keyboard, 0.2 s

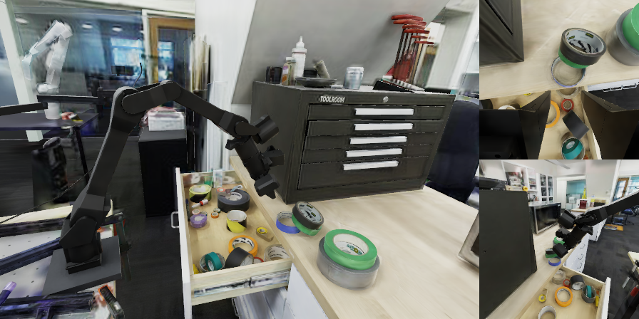R 111 343 645, 51 86 9, 14 1 -99, 39. Camera 459, 2 35 94, 100 -5 0

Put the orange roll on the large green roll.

> a10 f67 w39 e1 x1
